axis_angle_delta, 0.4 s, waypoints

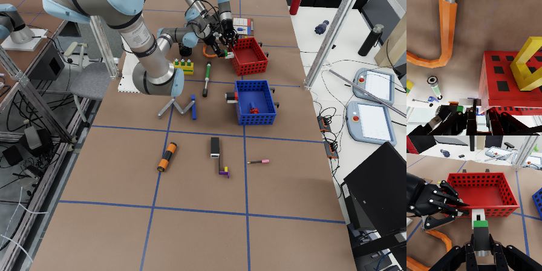R 453 149 95, 55 13 -83, 27 -96 2, 35. L 520 213 82, 23 -75 -62, 96 29 0, 21. Camera 416 -1124 1014, -3 58 -82, 100 6 1

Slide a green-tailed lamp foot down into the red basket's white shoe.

right position: 1.9 0.7 0.2; rotation: 0.76 -0.60 0.25 0.2; gripper: 0.0
left gripper: 2.0
